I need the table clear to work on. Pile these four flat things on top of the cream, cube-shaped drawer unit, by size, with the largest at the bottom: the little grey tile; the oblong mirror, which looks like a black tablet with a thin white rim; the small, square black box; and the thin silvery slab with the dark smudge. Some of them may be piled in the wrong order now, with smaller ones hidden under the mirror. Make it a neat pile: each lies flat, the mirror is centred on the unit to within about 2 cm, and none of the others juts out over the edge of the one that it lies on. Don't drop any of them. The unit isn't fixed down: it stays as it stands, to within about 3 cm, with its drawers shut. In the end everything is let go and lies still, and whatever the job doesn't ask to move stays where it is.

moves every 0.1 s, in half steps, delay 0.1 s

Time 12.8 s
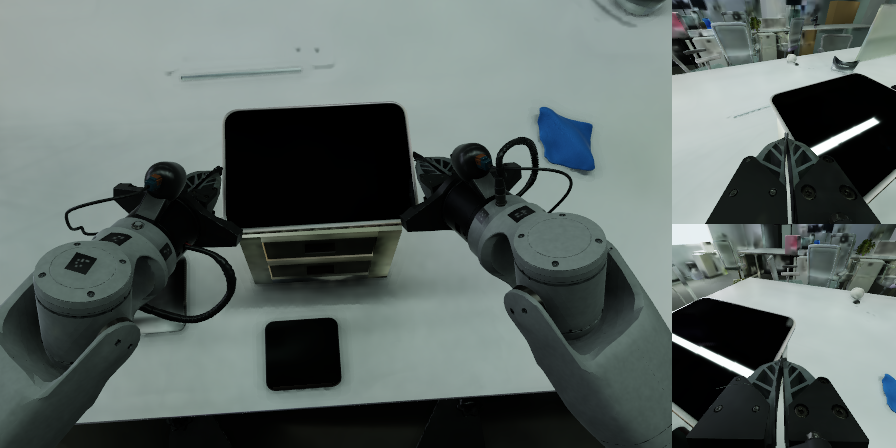C567 R529664338463554575590500544000e595651224 L469664334530553579593501464000e403638217

R450494477497486510500 L546496482499510492500
R450496475497486510500 L546496482499510492500
R450496475497488508500 L546494482499510492500
R450496475497488508500 L546494484499510492500
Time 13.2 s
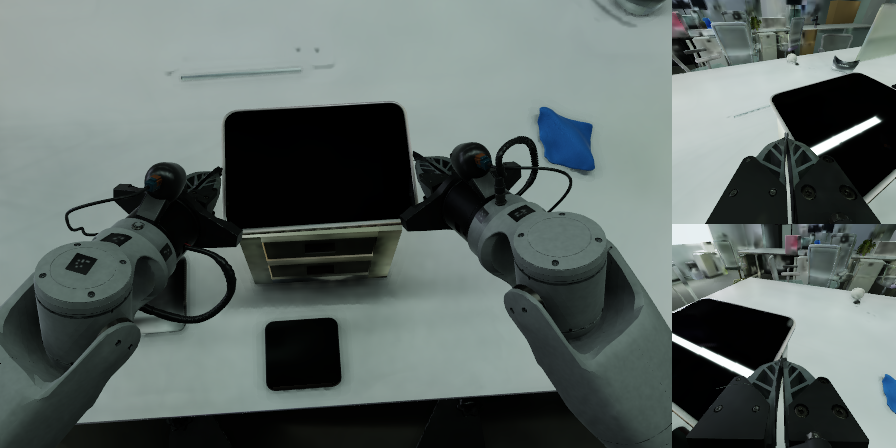C567 R529664338463554575590500545000e595651225 L469664334530553579593502464000e403638217

R450496475497488510500 L544494484499510492500
R450496475499488510500 L544496484499510492500
R450494477499486510500 L544496484499510492500
R450494477497486508500 L546496484497510492500
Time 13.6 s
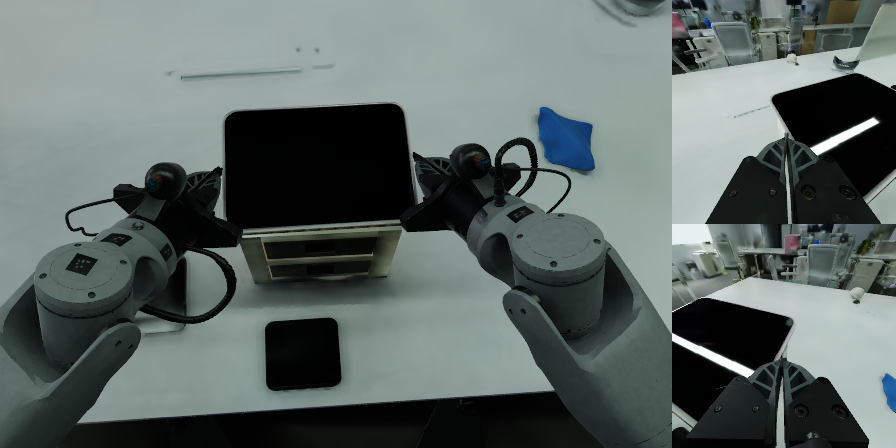C567 R529664338463554575590500544000e595651224 L469664334529553579593502464000e403638217

R450494475497488508500 L546496484497510492500
R450496475497488508500 L546494484499510490500
R450496475497488510500 L546494484499510490500
R450494475497488510500 L544494484499510490500
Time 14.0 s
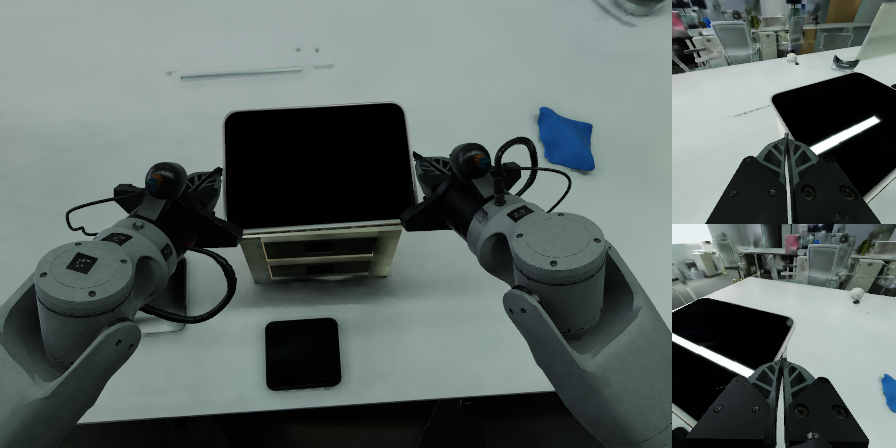C567 R529664338463554575590499544000e595651225 L469664334529553579593502464000e403638218

R450494475497486510500 L544494484499510490500
R450494475499486510500 L544494484499510492500
R450494475499488510500 L544494484499512492500
R450496475497488508500 L544494484499512492500
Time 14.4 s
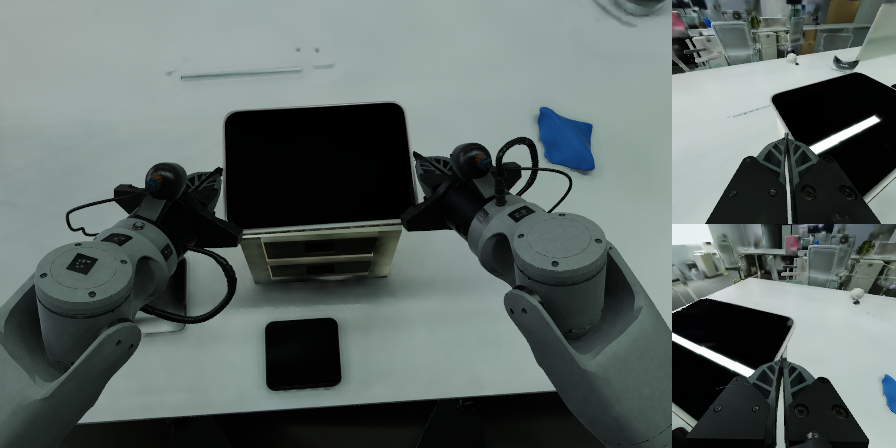C567 R529664338463554576590500544000e595651224 L469664334530553579593501464000e403638217

R450494477497488508500 L544494484499510492500
R448492477497486510500 L544494484499510492500
R448492477499486510500 L544494484499510492500
R450494475497488510500 L544494484499510492500
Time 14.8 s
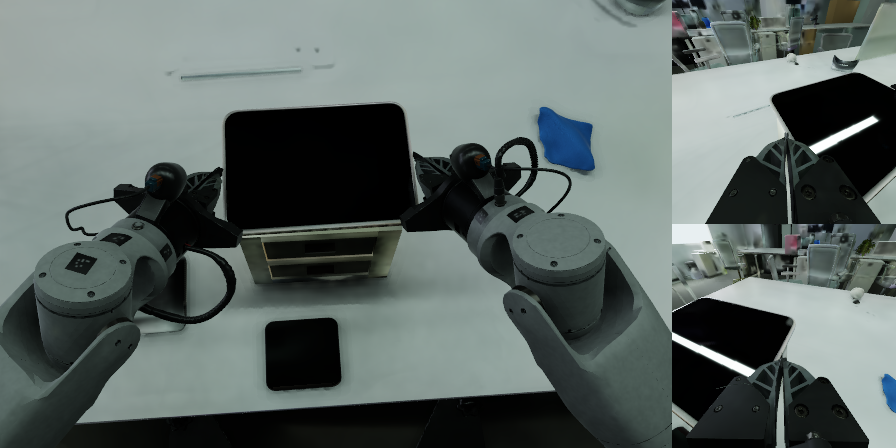C567 R529664339463554576590500544000e595651224 L469664334530553579593502464000e403638217

R450496475497488508500 L544494484499510492500
R450494475497488508500 L544494484499510490500
R450494475497488510500 L544494484499510490500
R450494475499486510500 L544494484499510492500
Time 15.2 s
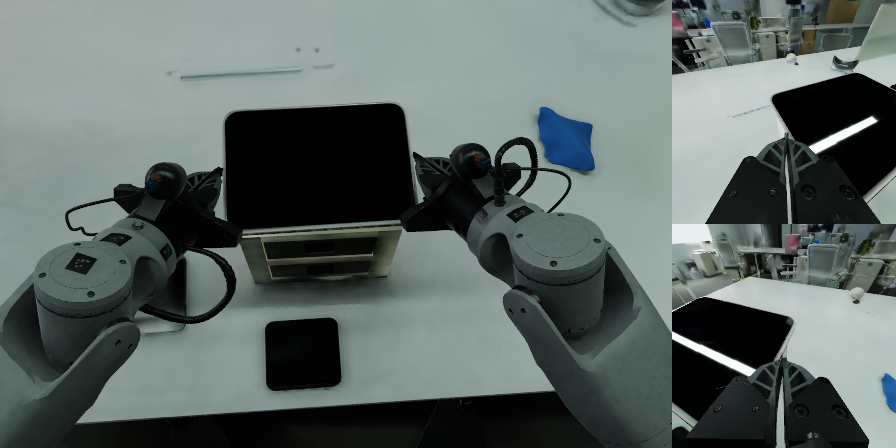C567 R529664338463554575590499544000e595651225 L469664334530553579593501464000e403638217

R450492477499486510500 L544494484499510492500
R450494475497488510500 L544494484499510492500
R450496475497488508500 L544494484499510492500
R450494475497488508500 L544494484499510492500
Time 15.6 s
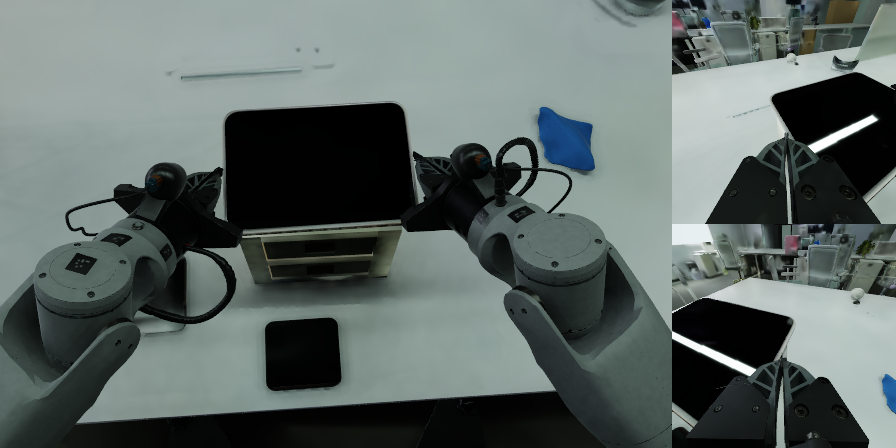C567 R529664338463554576590500544000e595651224 L469664334530553579593501464000e403638217

R450494475497488510500 L544494484499510492500
R450494477497488510500 L544494484499510492500
R450492477499486510500 L544494484499510492500
R448500475499488510500 L544500484499512492500
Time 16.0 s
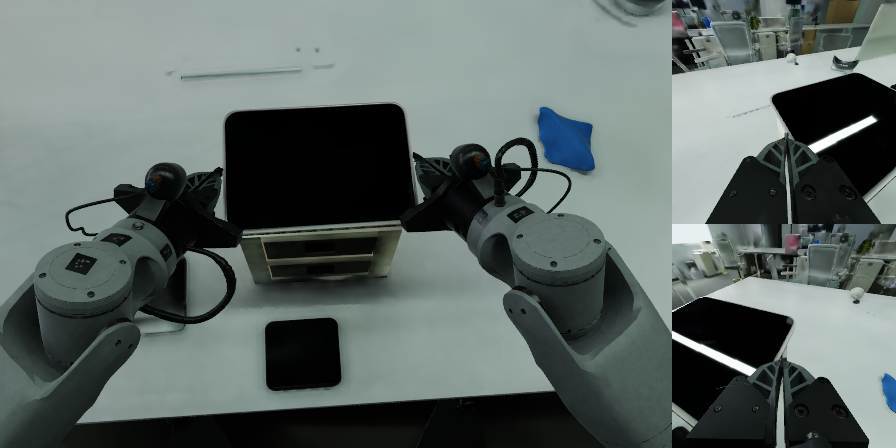C567 R529664338463554576590500544000e595651224 L469664334530553579593501464000e403638217

R448508473497490510500 L542508484499512492500
R446514471497490508500 L540512484499512492500
R444512471497490508500e508492501 L540512484497512492500
R446510473497488510500e514486505 L542512484497512492500
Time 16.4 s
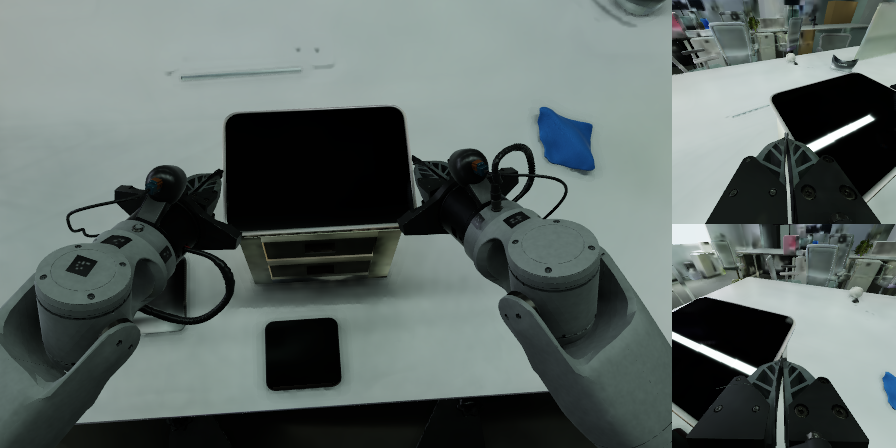C567 R529667338464554576591500542000e595651224 L468667334531553579593502463000e403638217

R448506475497486508500 L544510484499512490500
R460504480497490506500 L535504487499508492500
R469502485497492506500 L527502488498506496500
R481500490498494504500e511486507 L519500492500504498500
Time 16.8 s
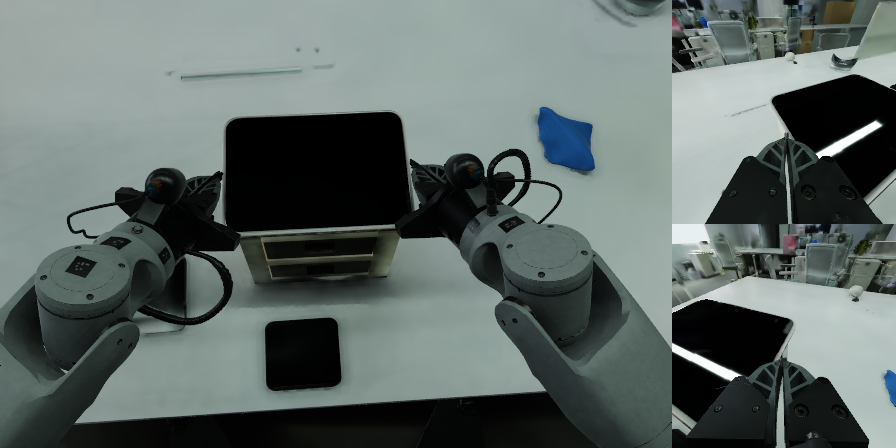C567 R529668338464554576590499543000e598649224 L468668335531553579593501462000e403638217

R488500495498498502500e515482509 L514500495
R490500495 L514500495500504498500
R494498495 L504498496
R500498496 L500498498500500500500
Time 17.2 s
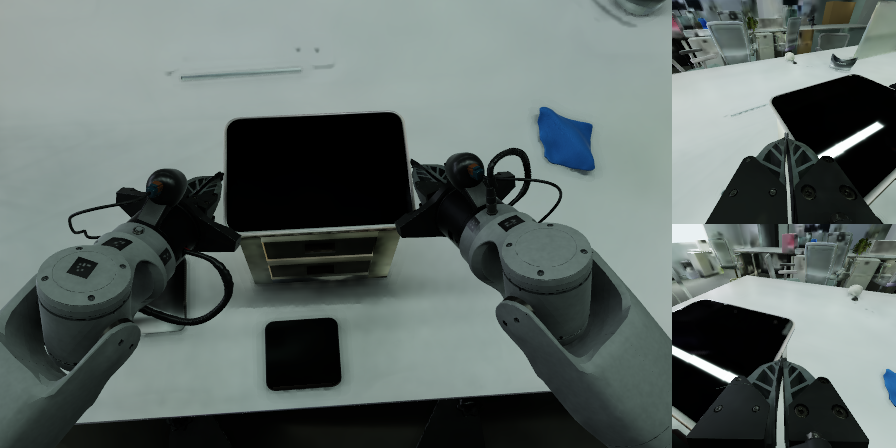C567 R529668338465554576590499543000e599647225 L468668334532553579592502462000e403638217

R502498498 L496498498
R508490501e518480506 L492490497
R514482501e522474506 L488484497
R512486501 L490488499
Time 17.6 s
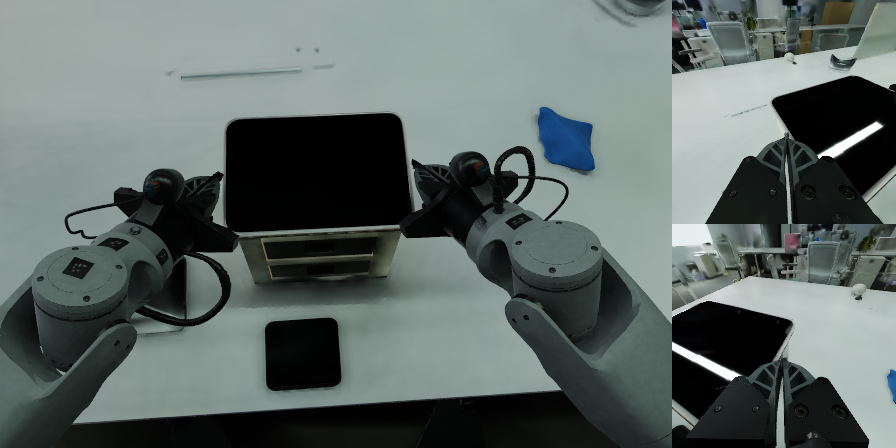C567 R531667338463554575590501544000e602645225 L467667334532553579592501462000e402637216

R502496498 L496494500
R498500498
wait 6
R495486488 L482506494
R490470475 L467514489
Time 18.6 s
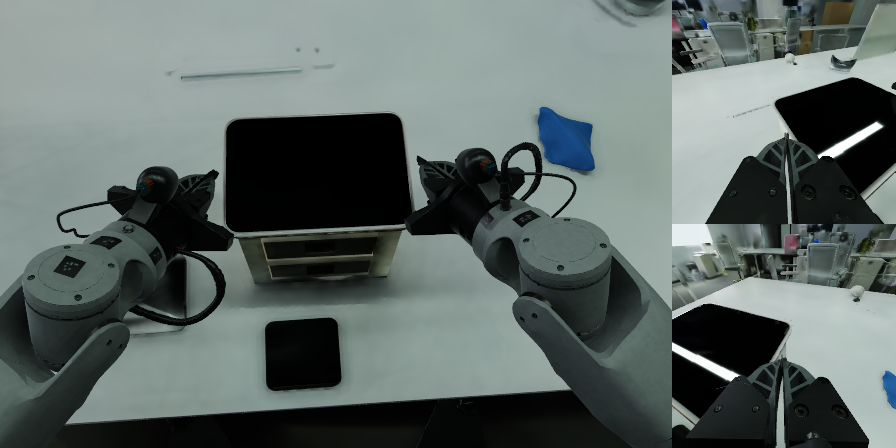C567 R530665337463555575590501544000e603644225 L466666334532552579592501461000e400635215

R474460455 L446528481
R463462440 L438536476
R437474424e501504492 L426550471
R423486415e494508497 L421558467496496502500
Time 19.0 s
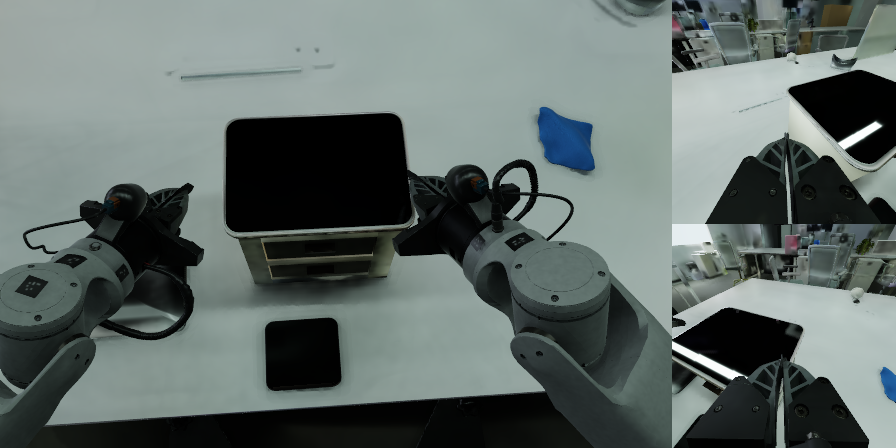C567 R523658326463554576590501543000e601647223 L455671330533551579592501461000e395631208

R409510413500494498500 L417564462496496504500
R399526416 L419564462
R396548428 L419566462496496502500
R393560440e447534507 L419566462496496502500
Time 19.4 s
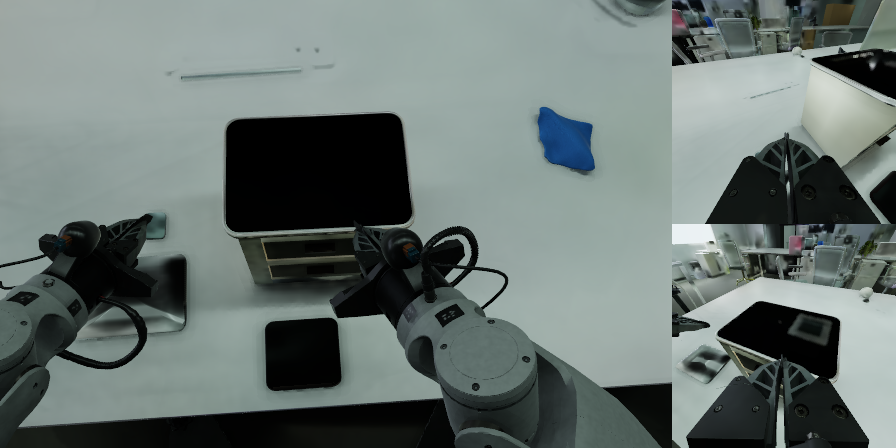C567 R505662310463554576590499545000e594652223 L440682323531552579593501463000e391624200

R397574459498496500500e448526515 L421562463
R402582473 L421562463496496504500
R407590489 L423560463496496504500
R408594498498496500500 L427558463
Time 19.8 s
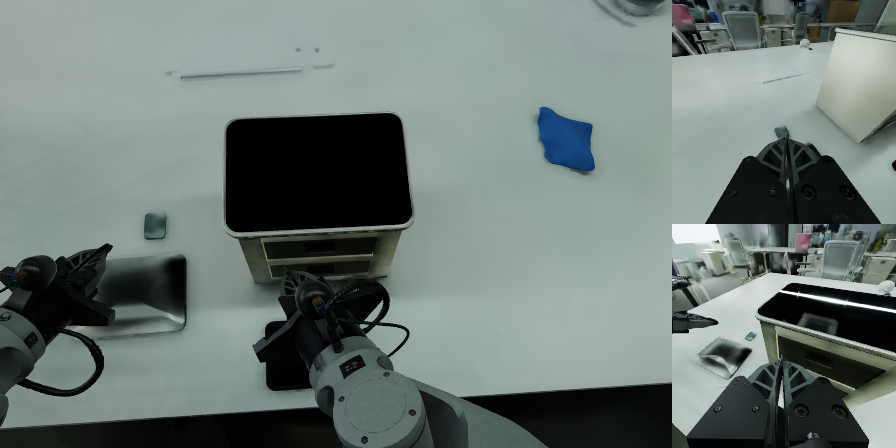C567 R487676304462554575589500546000e583658225 L427691318530552580593501464000e389621196

R413596510 L429558463496496502500
R418598519 L433558466
R422596521 L439558468
R426592521 L444558471
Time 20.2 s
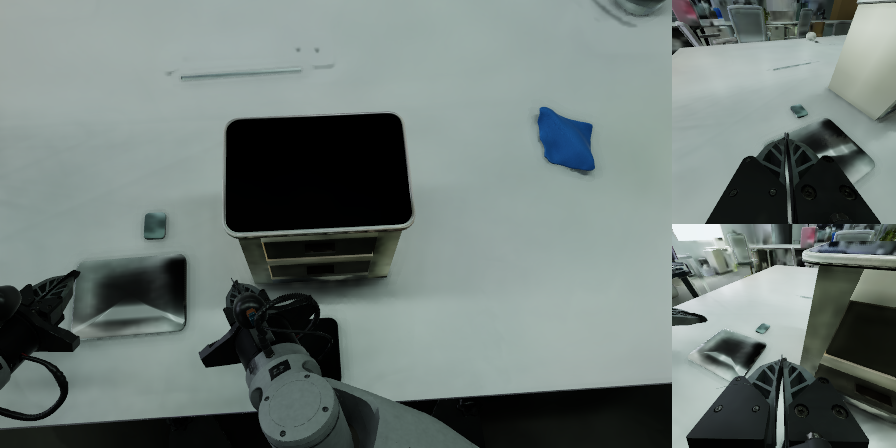C567 R469695306460554574588501547000e569661228 L413700312529553580594501465000e389620194

R438580518500498498500 L460554474
R446568515 L468550479
R459550510e444502495 L477540484
R465538505e453502492 L485534487498498500500
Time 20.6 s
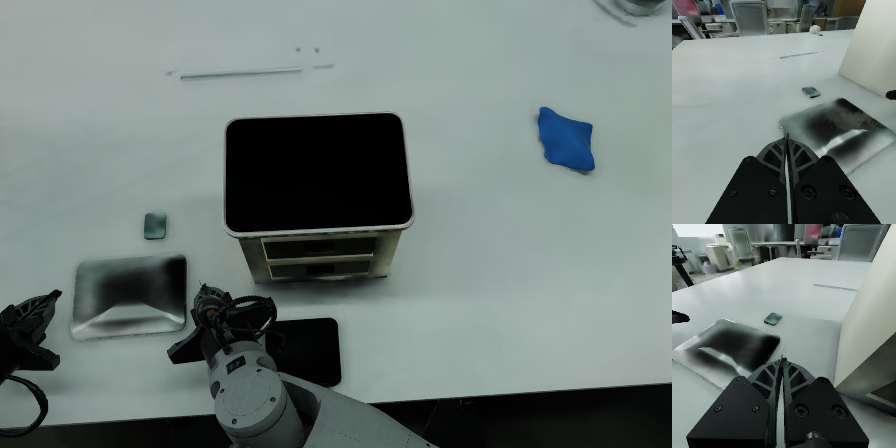C567 R456709310460554574588500548000e555662230 L405710308528554579594501466000e390623194

R484524501 L495520491
R498510500 L501512494
L500506496
L500506496
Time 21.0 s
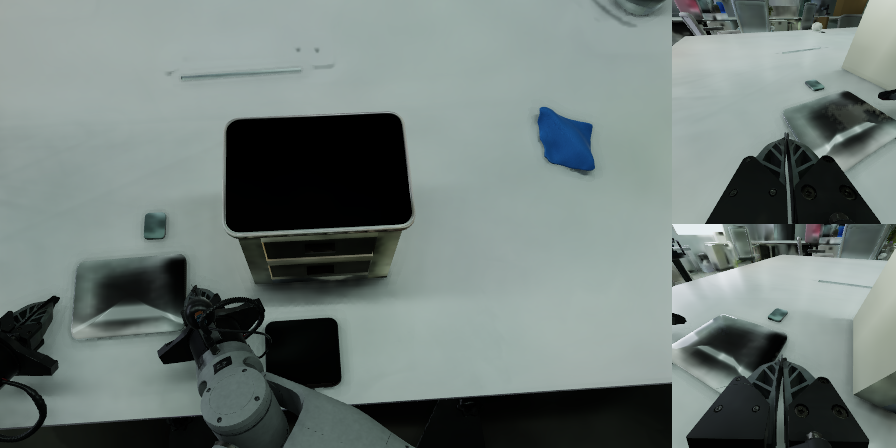C567 R453713310460554574588500548000e550662229 L403713307528554579594501466000e391625194

L502506496
L502506496
L502504498
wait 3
R498508502 L502508502
R496516504 L504516504
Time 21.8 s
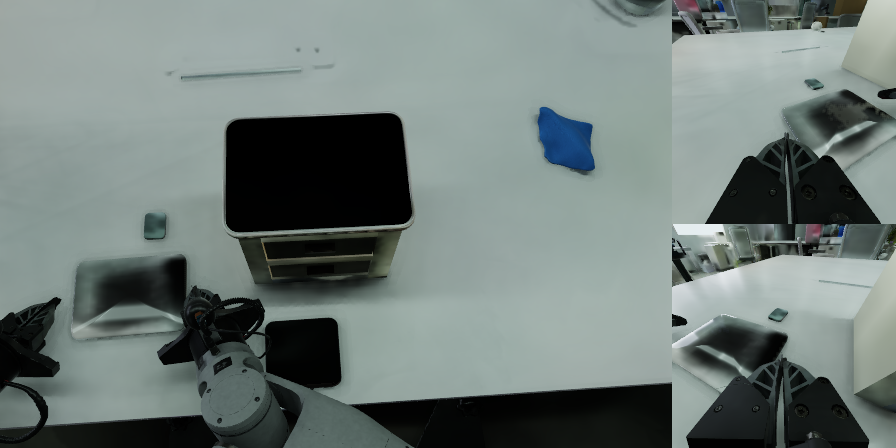C567 R453714310460554574588500548000e550662229 L403714306528554579594501466000e391626194

R494518501 L506518505
R494518501498498498500 L505516507
R498518498 L504518498498498498500
R503520494 L503520490
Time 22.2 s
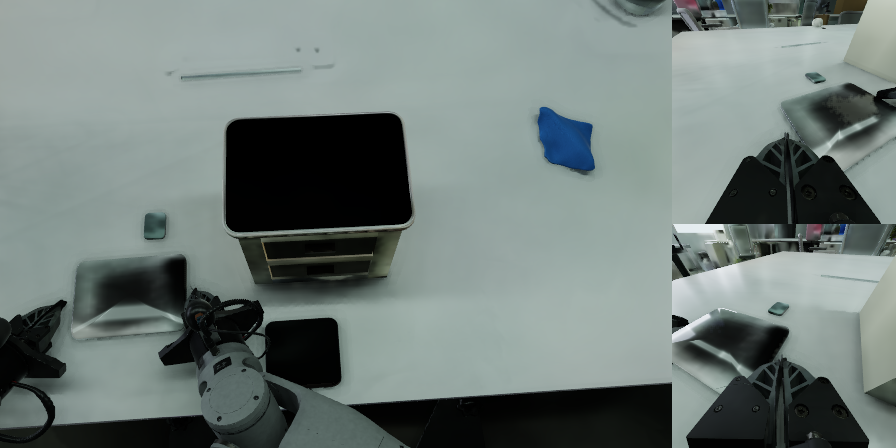C567 R452718310460555573588500548000e548662229 L404718307528555579594500467000e392629195

R493512493 L511512491
R482508494 L519512492
R481504490 L527510490496504500500
R483500488498496500500 L529510491496506498500
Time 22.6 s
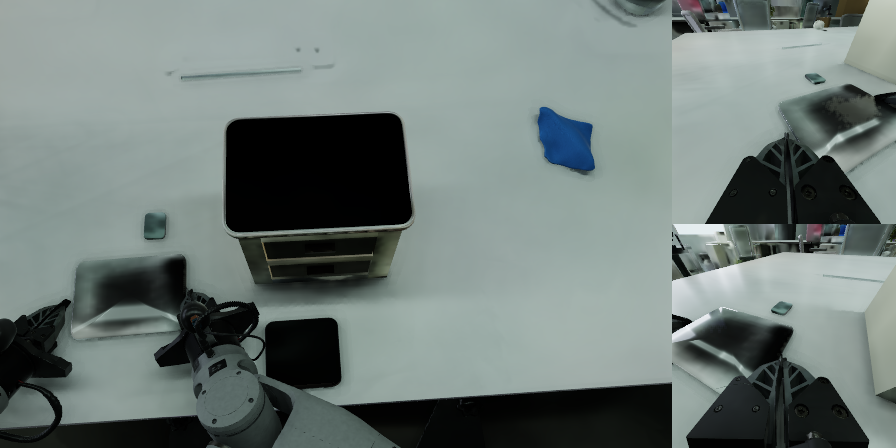C567 R449718310460554574588500548000e546662229 L406718307527554580594501467000e393630195

R485498489 L527510490496504496500
R485498489 L527510490496504496500
R483498488498496504500 L531510491496506496500
R479496486498494504500 L535508489498508496500
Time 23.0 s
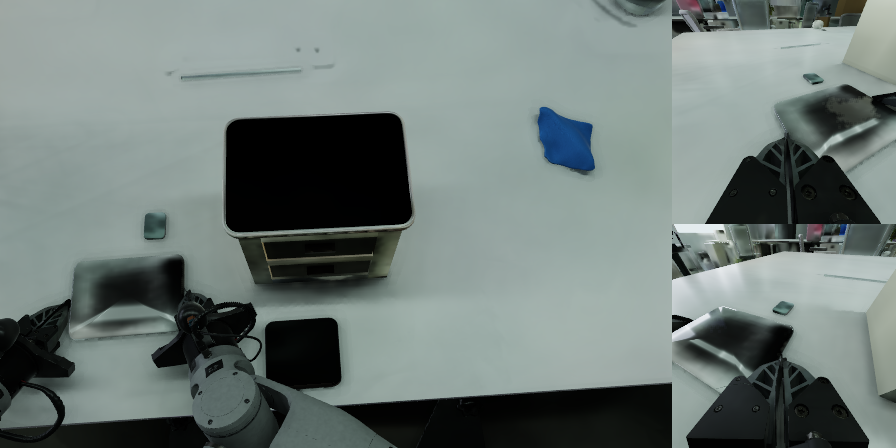C567 R449718310460555574588500548000e546661229 L406718307527554580595501467000e393629195

R475494484498494504500 L539508490499508494500
R472492481497494506500 L545508490497508494500
R468490481497492506500 L549508490497508492500
R468490481497492506500 L549508490499510492500
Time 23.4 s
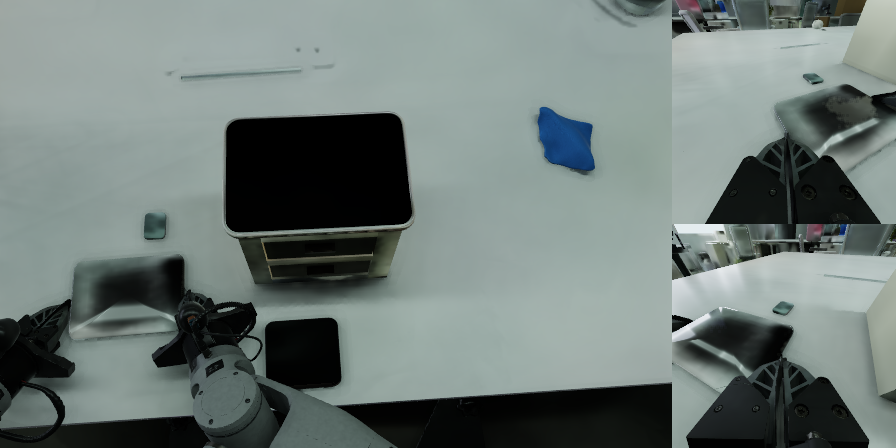C567 R449718310460554574588500548000e546661229 L406718307527554580595501467000e393629195

R468490481497492506500 L547508490499510494500
R468490481497492506500 L547508490497508494500
R468490481497492506500 L547508490497508492500
R468490479497492506500 L547508488497510492500
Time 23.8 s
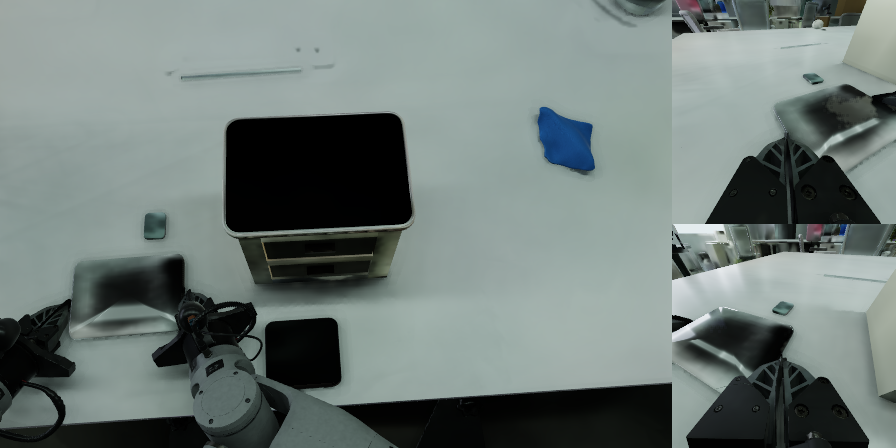C567 R449718310460554574588500548000e546661229 L406718307527554580595501467000e393630195

R468490479497492506500 L547508488499510492500
R468490479497492506500 L547508490499510494500
R468490479497492506500 L547508490497508494500
R468490479497492506500 L547508490497508492500
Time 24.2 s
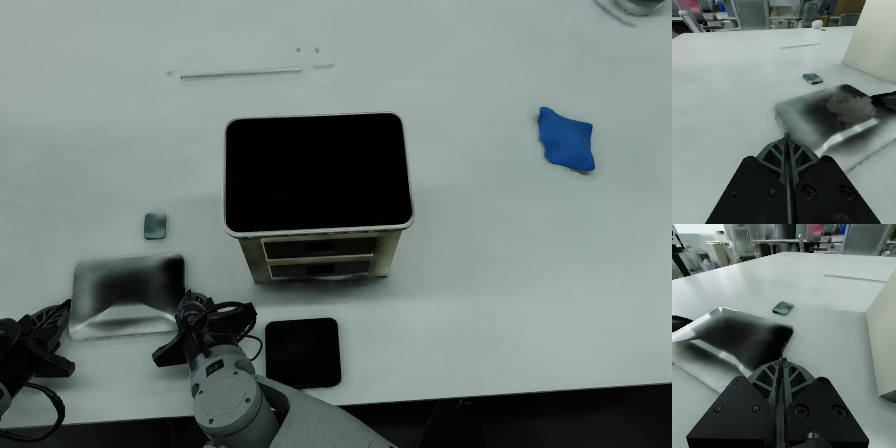C567 R449718310460554574588500548000e546661229 L406718307527554580594501467000e393630195

R468490479497492506500 L547508488497510492500
R468490479497492506500 L547508488499510492500
R468490479497492506500 L547508490499510494500
R468490479497492506500 L547508488497508494500
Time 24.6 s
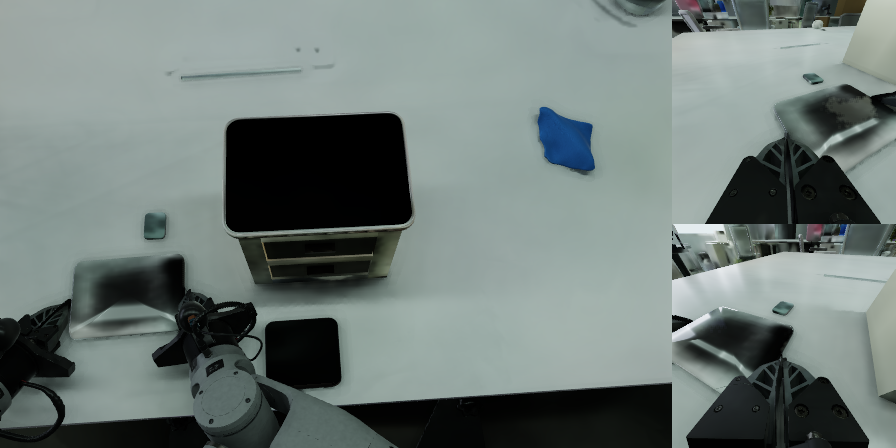C567 R449718310460554574588500548000e546661229 L406718307527554580594501467000e393630195

R468490479497492506500 L547508490497508492500
R468490479497492506500 L547508488499510492500
R468490479497492506500 L547508488499510492500
R468490479497492506500 L547508488497508494500
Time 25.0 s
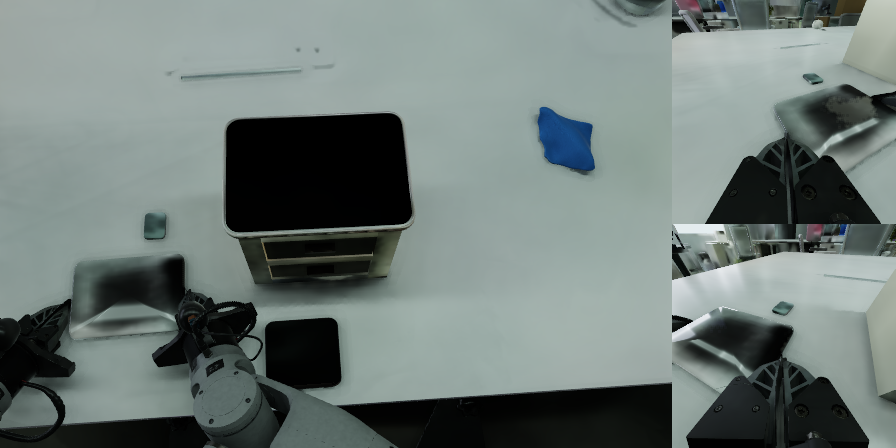C567 R449718310460554574588500548000e546661229 L406718307527554580594501467000e393630195

R468490479497492506500 L547508490497508494500
R468490479497492506500 L547508490499510492500
R468490479497492506500 L547508488499510492500
R468490479497492506500 L547508488497508492500
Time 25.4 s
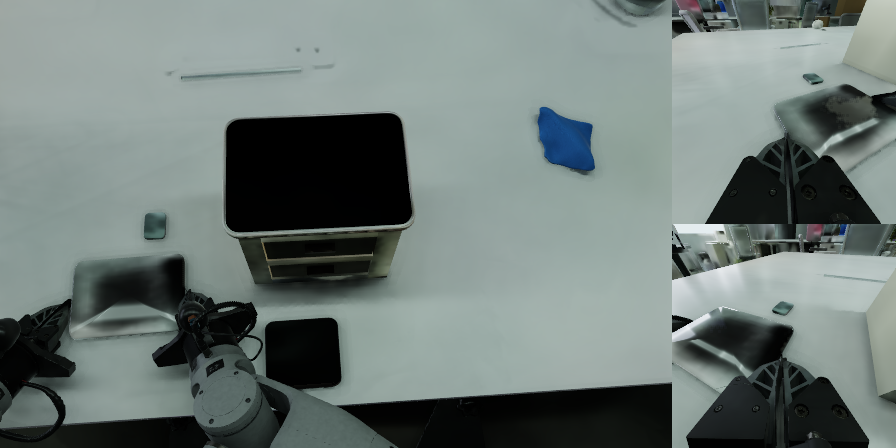C567 R449718310460554574588500548000e546661229 L406718307527554580594501467000e393630195

R468490479497492506500 L547508490497508494500
R468490479497492506500 L547508490497510494500
R468490479497492506500 L547508488499510494500
R468490479497492506500 L547508488499510492500
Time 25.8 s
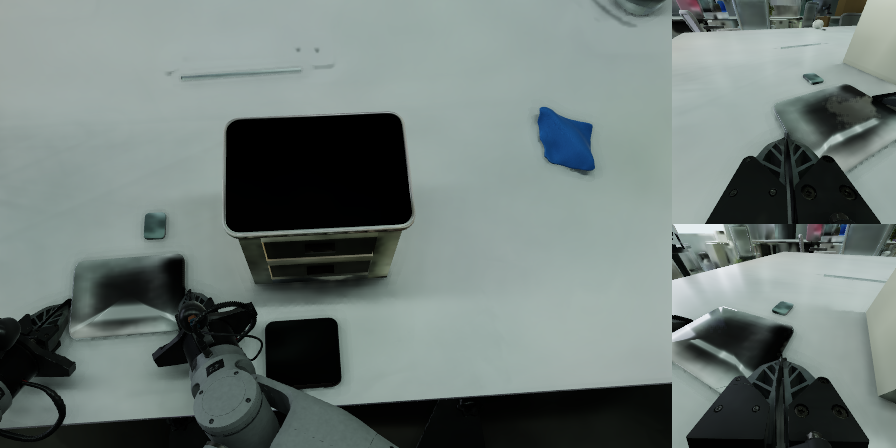C567 R449718310460554574588500548000e546661229 L406718307527554580595501467000e393630195

R468490479497492506500 L547508488497510492500
R468490479497492506500 L547508488497508492500
R468490479497492506500 L547508490497508494500
R468490479497492506500 L547508490499510494500
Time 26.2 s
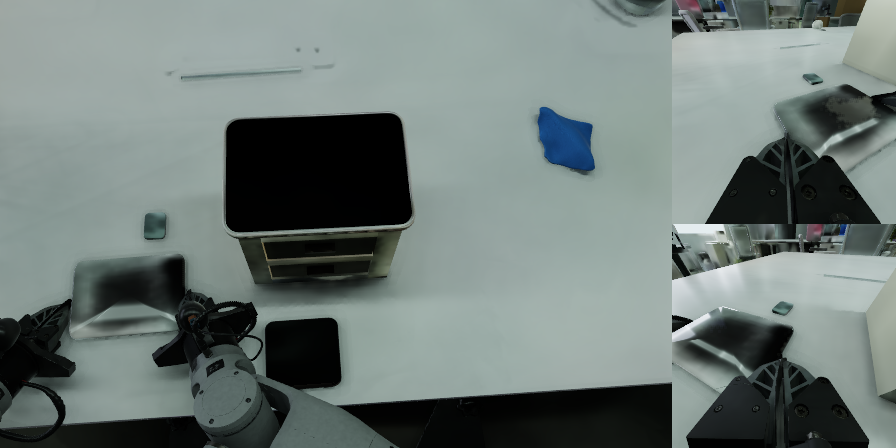C567 R449718310460554574588500548000e546661229 L406718307527554580595501468000e393630195

R468490479497492506500 L547508488499510494500
R468490479497492506500 L545508488497508492500
R462474480499492506500 L547492494499508492500
R457458482499492508500 L550476501501508492500
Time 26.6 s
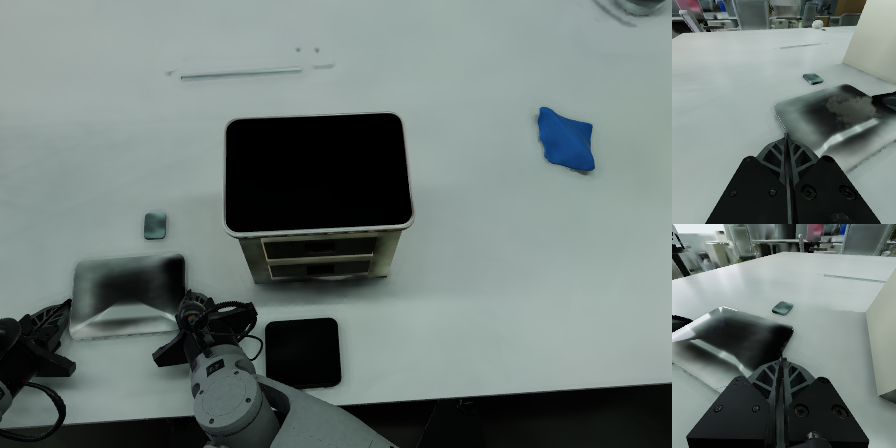C567 R450718310460555573588499548000e546661229 L406718307527554580595501468000e392628195

R461442484499492508500 L550458501503510492500
R463428485499492510500 L550444503503510492500
R464412481499492510500 L550430499501510492500
R466402479501492510500 L551418497503508492500
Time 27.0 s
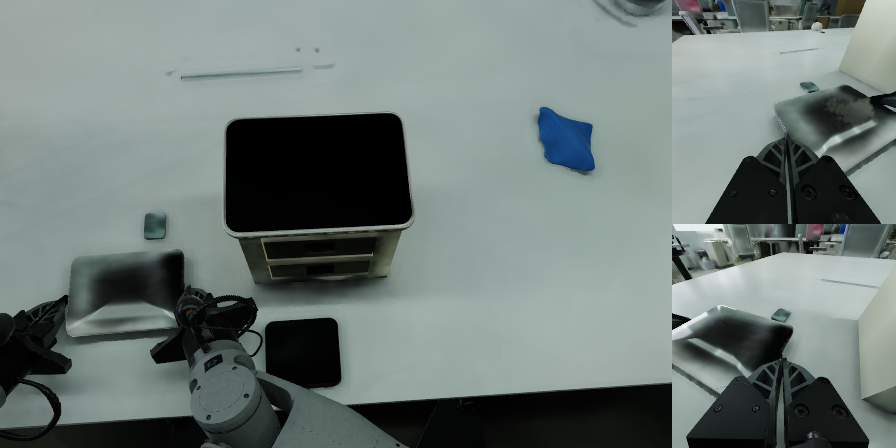C567 R451712310461556573588499548000e548661230 L407711307527554579595500467000e390623194

R468386479501492510500 L549402496503510494500
R470380479499492508500 L551394495501510494500
R473370484499492510500e494502495 L552384499503510494500
R480370482499492510500e490502495 L556386497501512494500
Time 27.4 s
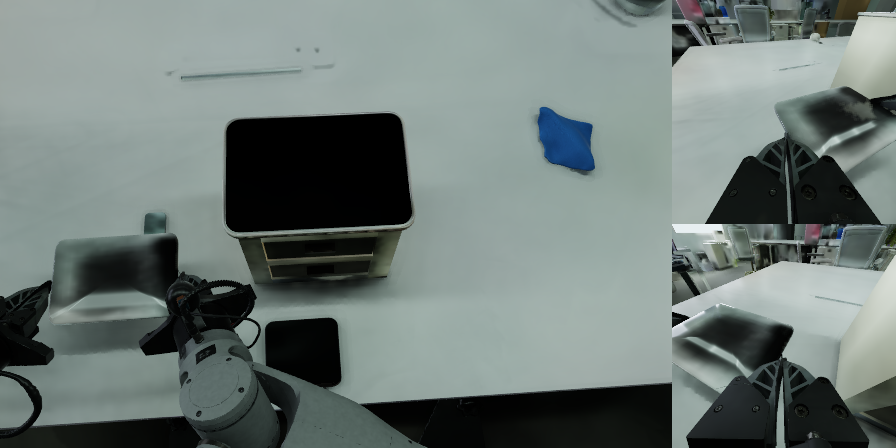C567 R452693310461556573588498548000e551661231 L409692307527554580595500468000e386607192

R490374483499492510500 L564388500500512496500
R495378488499492510500 L570388506502510496500
R512388497499492510500 L585392514503510494500
R524396500499492510500 L597398519503510494500
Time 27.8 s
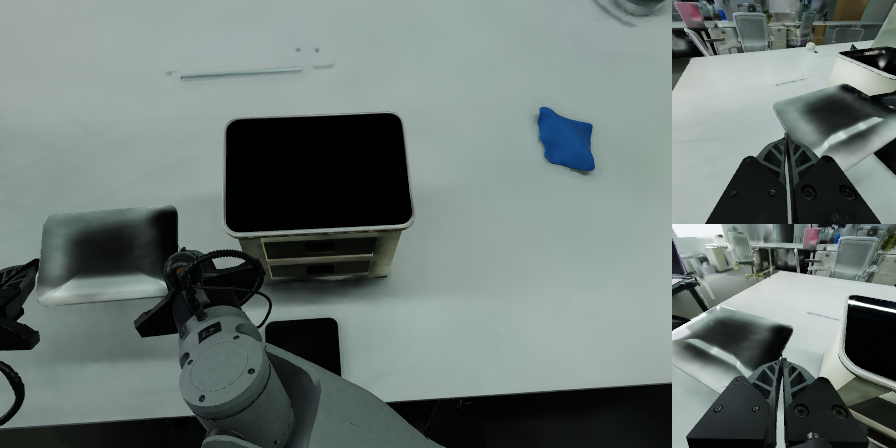C567 R458672312461556573588499547000e552661231 L415672308528555579594500467000e385592192

R541412508499492508500e539484530 L614410524505512494500
R553426513499492508500e555478535 L624422529505512494500
R564444520502492504500 L638440533505510490500
R568456520499494506500 L641448535505510488500
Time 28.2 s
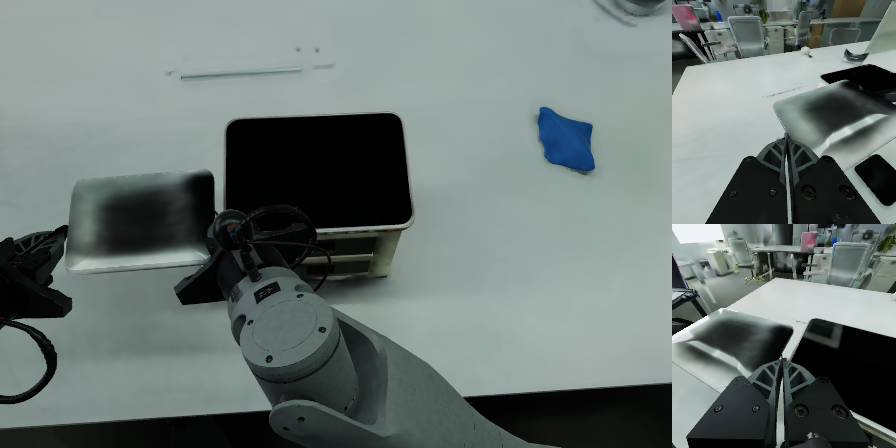C567 R475657318460555573588500547000e563657236 L432658315527556578594502466000e386599194

R568474520499494506500 L643462535505510488500
R568482522499492506500e601458519 L645466539507510489500e548658567
R570496522499492506500e611448516 L647480540505510488500e559630578
R568500522502492504500 L647488538503510486500
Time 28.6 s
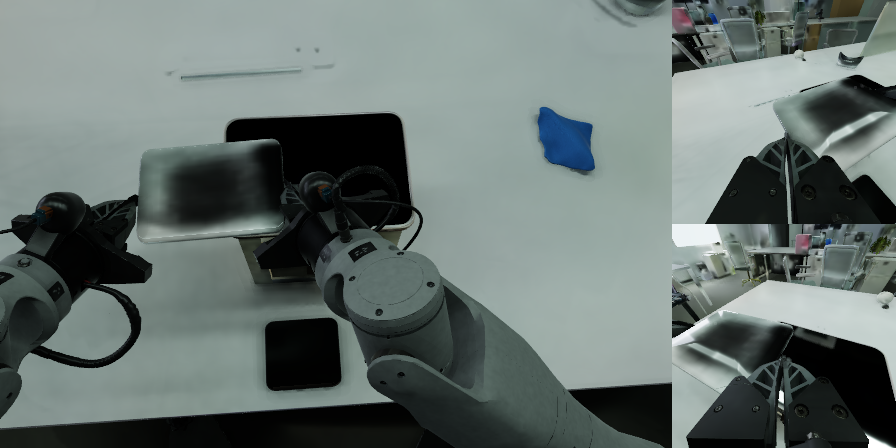C567 R496654327461554574589501546000e580652237 L453656324528556578594502465000e393625204

R557514515500492504500 L636500530501510488500
R551518515497492506500e573454491 L632504528503512490500
R535524507497492506500e561456492 L617512519501512490500
R522524502498490504500 L605514512499510490500
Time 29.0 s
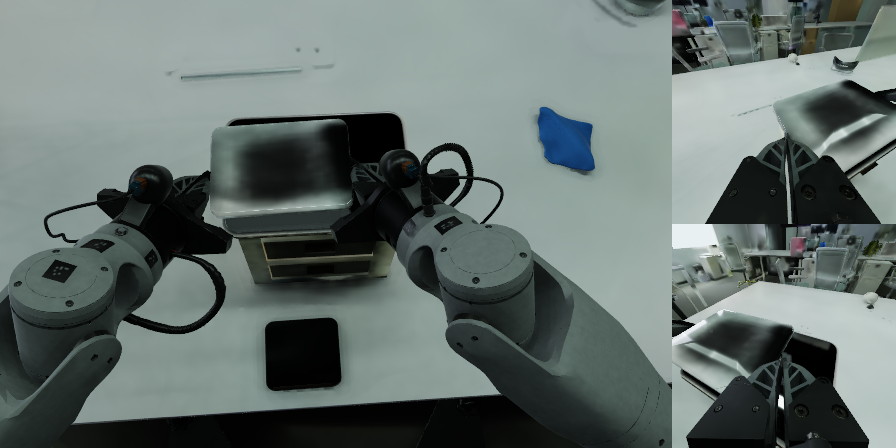C567 R513658334462554575589500545000e596643235 L471660331529554579594501465000e403638217

R503524494498490504500 L586514504499510492500e527510535
R495520493497490506500 L578510499501510492500e517500530
R473510484495488508500 L557500493501510492500
R464504479495490506500 L547494488499510492500
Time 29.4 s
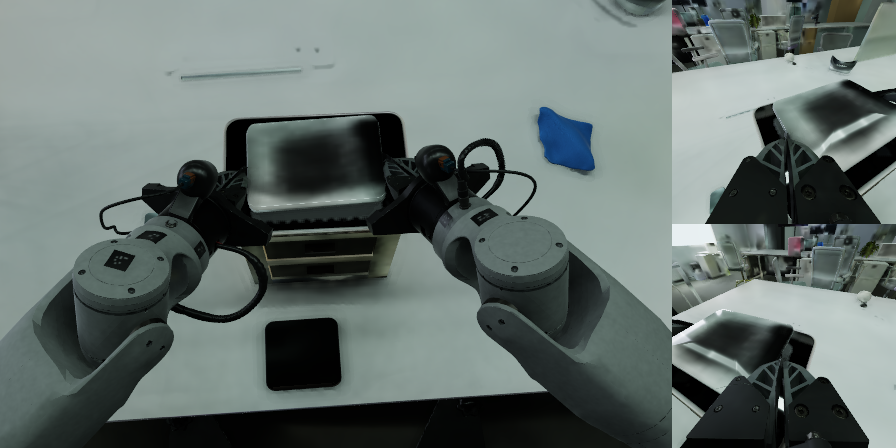C567 R520662337462554575589500546000e602640233 L478664334529554579594501465000e407640222

R458498476497490506500 L541490488499510492500
R458498476497490506500 L541490488499510492500
R458498476497490508500 L541490488499510492500
R458496476497490508500 L541490488499508492500
R458496476497490506500 L541490486499508492500
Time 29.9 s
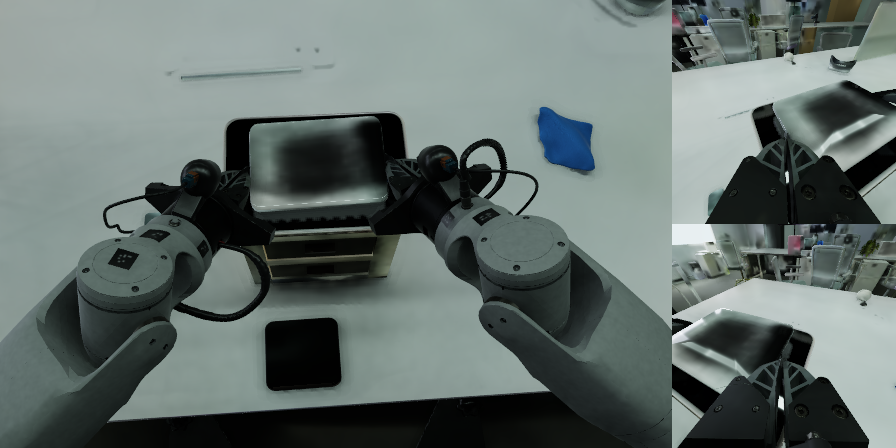C567 R520663337462554575589500545000e602640233 L477664334529555579594501465000e408640222

R458496478497490506500 L541490486501510492500
R458496478497490508500 L541490486501510492500
R458496478497490508500 L541490486499510492500
R458496478497490508500 L541492486499510492500
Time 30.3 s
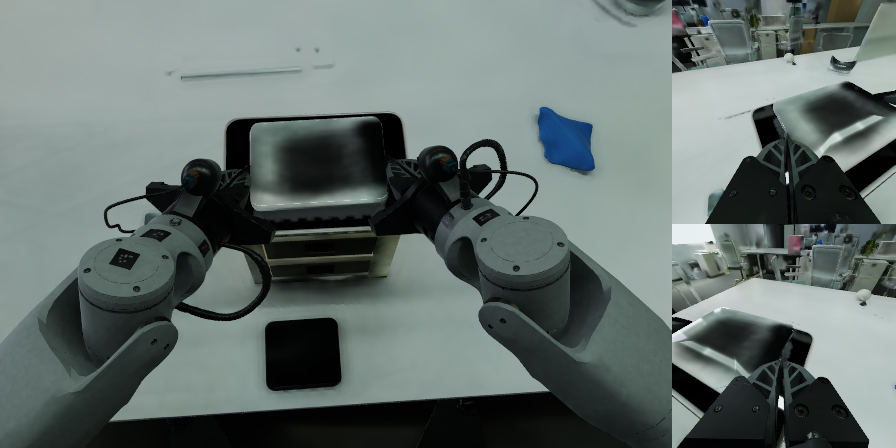C567 R520663337462554575589499545000e602640233 L478663334529554579594501465000e408641222

R458496478497490508500 L541492486499510492500
R456502478497490508500 L539498486499510492500
R456510478497490508500 L539504486499510492500
R456516478497490506500 L539508486499510492500
R454518476497490506500 L537510485499510492500
R454514476497490508500 L537508485499510492500
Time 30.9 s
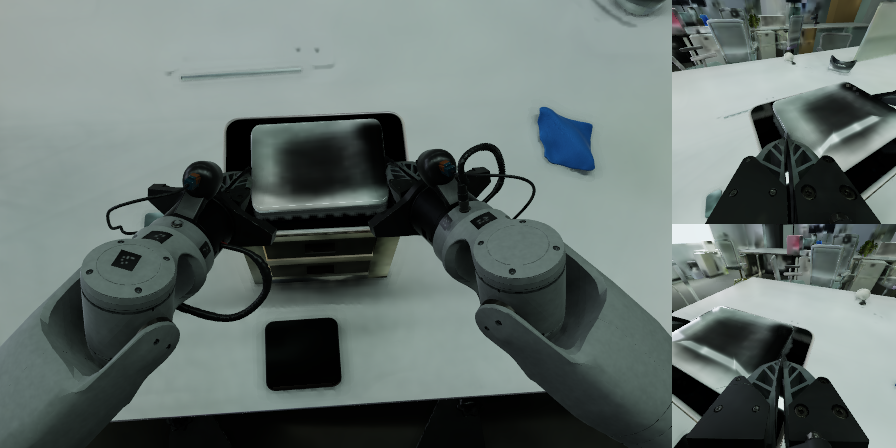C567 R520666337463554576589499545000e602640232 L478666335530554579593501464000e408641222

R454512476495488508500 L537508485499510492500
R461506482497490506500 L529504489499508494500
R471504485498494504500 L521504490498506498500
R479506490498496504500 L513504493498504498500
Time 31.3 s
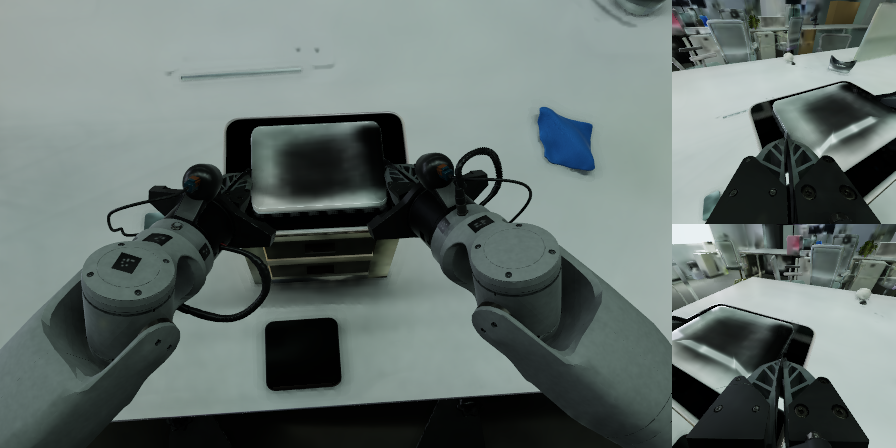C567 R520667337463554576589499545000e602640232 L478667335530553579593500464000e407641222

R487506493498498502500e501492506 L504506496496502500500e493490505
R487506493e503492506 L505506494e493490505
R493506493 L500506496
R499504494 L494506495498500500500
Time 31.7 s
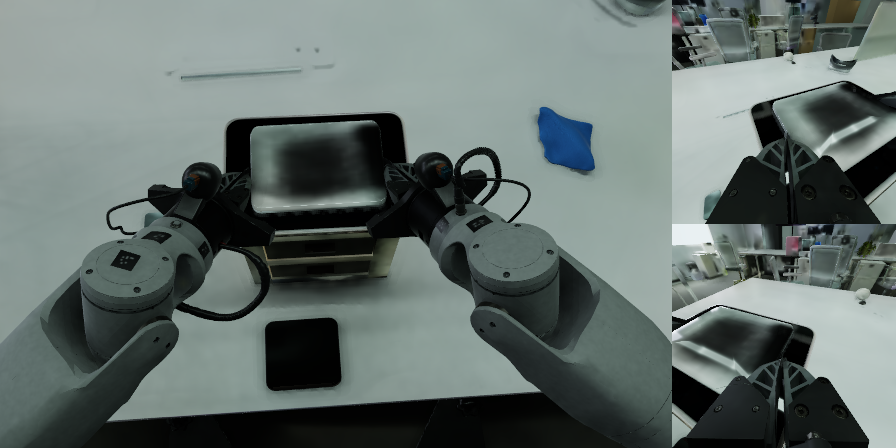C567 R520667337463553576590499545000e602639232 L477667335530554579593500464000e407639222

R502504496 L492506495
R508496497 L488498497
R512488497 L484490497
R508490499 L488490499
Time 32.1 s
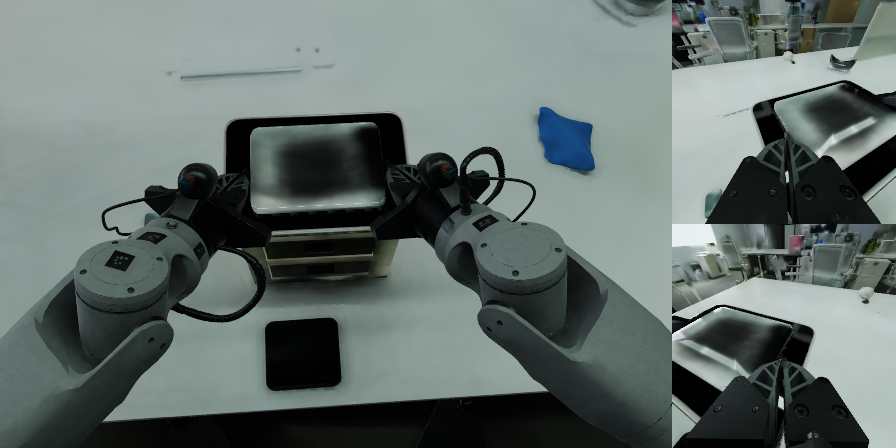C567 R521667337461554575589501546000e603638232 L476667335530555578593500464000e406639222

R500492500 L496492500
R498496500 L500496500
R498496500 L498496500
L498496502
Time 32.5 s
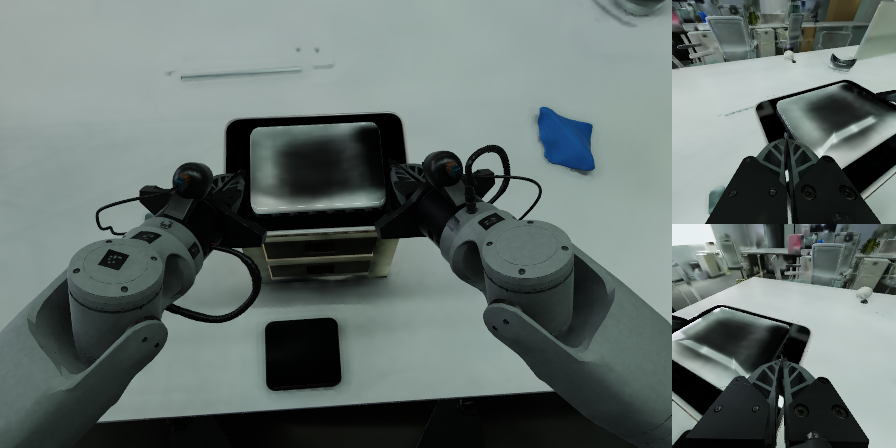C567 R522666337461554575589500546000e604638231 L475666334530555578593500464000e405638221

L498496502
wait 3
R507488487 L487488491
R516478473 L476476480
R520474452500498498500 L461476466502502502500
R520474434 L454482454
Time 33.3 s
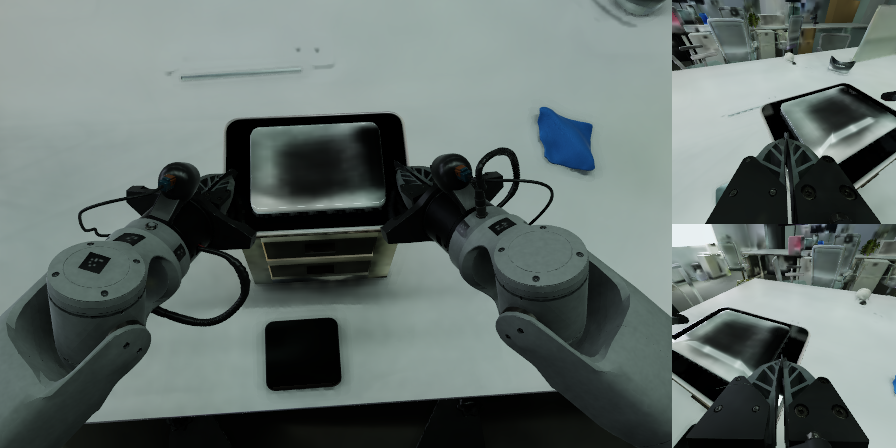C567 R524661331461554574589500546000e608635228 L471661331531554578593500463000e401634216

R506488410500494498500 L450514437500504502500
R494504393500492500500 L453540423498506502500
R478540394498492500500 L468580415496506504500
R471566403498490498500 L486598414498506502500
